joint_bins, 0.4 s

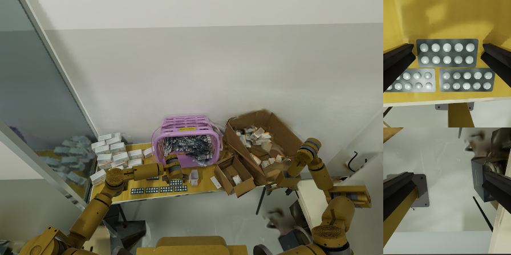R joints -55 33 89 -114 75 136 46, 358 -466 134, -2 0 -100, -1 -100 0, 91. L joints 6 94 18 -51 -87 72 -75, 503 101 1, 14 1 -99, 4 -100 -1, 89. Camera -84 -6 1234, 65 0 -76, -1 -100 -1

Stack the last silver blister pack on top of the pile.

128 128 128 128 128 128 128 255 128 126 128 125 129 128 127 219
